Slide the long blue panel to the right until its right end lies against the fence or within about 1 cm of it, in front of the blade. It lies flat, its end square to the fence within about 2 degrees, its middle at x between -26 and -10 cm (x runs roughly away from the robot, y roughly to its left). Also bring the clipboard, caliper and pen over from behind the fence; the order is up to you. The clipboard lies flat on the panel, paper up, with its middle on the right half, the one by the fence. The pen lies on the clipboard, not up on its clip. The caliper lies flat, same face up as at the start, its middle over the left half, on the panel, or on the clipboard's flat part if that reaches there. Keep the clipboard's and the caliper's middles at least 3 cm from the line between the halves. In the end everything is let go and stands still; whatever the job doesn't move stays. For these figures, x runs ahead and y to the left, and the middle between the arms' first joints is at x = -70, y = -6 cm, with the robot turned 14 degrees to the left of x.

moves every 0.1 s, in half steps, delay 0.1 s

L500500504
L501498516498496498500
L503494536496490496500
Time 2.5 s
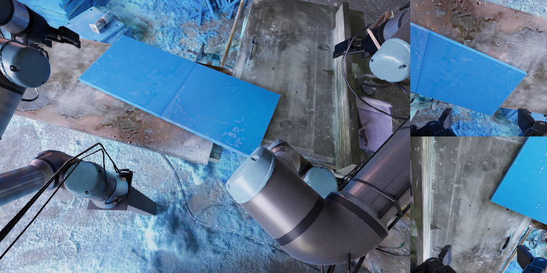C564 R626619382502587550400500503088 L397617390502586551400500504088

L503492562492484495500
L504492590489478493500
L504496620485472491500
L501506648483466489500
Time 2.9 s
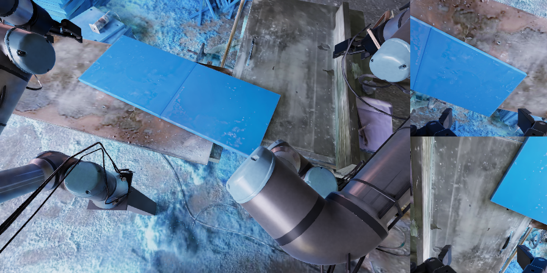C564 R626619382502587550400500503088 L397617396501588548400502498088

L495518675479460488500
L487538700477454486500
L477562721475450486500
L464590738475446486500
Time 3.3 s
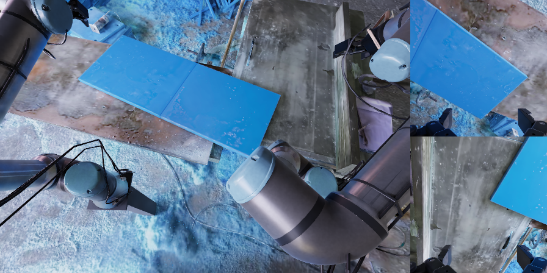C564 R626619382502587550400500503088 L397618416498591541402506482088

L468578685481456490500
L456602692481454488500
L443628698479452488500
L426664713477446486500
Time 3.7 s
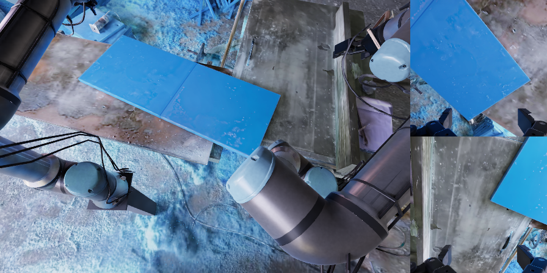C564 R626619382502587550400500503088 L393628441496595531408508462088

L436640670481458490500
L424666669481454490500
L412690666479452490500
L427656629483462491500
